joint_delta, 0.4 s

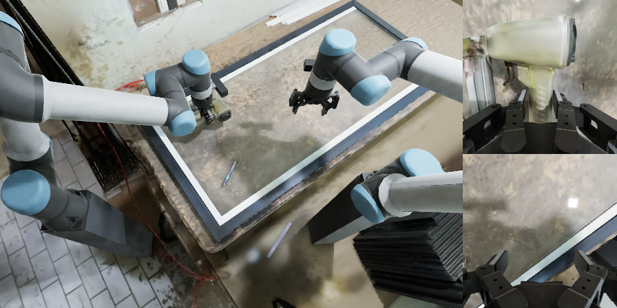R joints -151 -109 128 -110 -90 37, 229 -291 204, 0 0 -100, -14 -99 0, 85. L joints -251 -67 104 -127 -90 -9, 311 64 88, 0 0 -100, -89 -46 0, 32. Camera -285 -7 958, 44 -2 -90, -6 -100 -1

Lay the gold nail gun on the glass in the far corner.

R500500500500500500501 L485546491464500486468
